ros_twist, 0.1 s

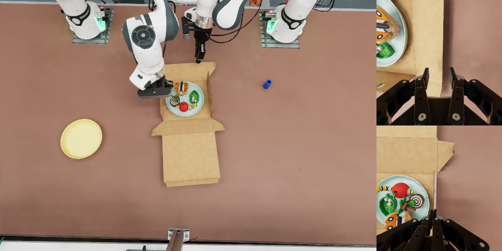R 414 -106 92, 1 0 -100, 9 -100 0, 4. L 208 63 70, 26 -11 -96, -96 -10 -25, 42. Camera 838 29 927, -32 -1 -95, -2 100 0

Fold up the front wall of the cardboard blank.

right_twist: {linear: {x: 0.000, y: 0.000, z: 0.000}, angular: {x: 0.00, y: 0.00, z: 0.00}}
right_gripper: {position: 0.000}
left_twist: {linear: {x: -0.003, y: -0.002, z: 0.002}, angular: {x: 0.00, y: 0.00, z: 0.00}}
left_gripper: {position: 0.042}
